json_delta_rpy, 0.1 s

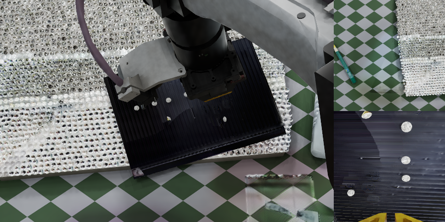R 309 -38 73, -1 -18 -98, 95 30 -6, 4. L 267 279 318, 46 2 -89, 2 -100 -1, 94. Camera 8 5 718, 38 1 -93, 0 -100 -1

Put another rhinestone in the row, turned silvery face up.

{"right": {"position": {"x": -0.6, "y": -0.1, "z": -4.5}, "rotation": {"roll": -0.1, "pitch": 0.2, "yaw": 0.0}, "grip": 0.02}}
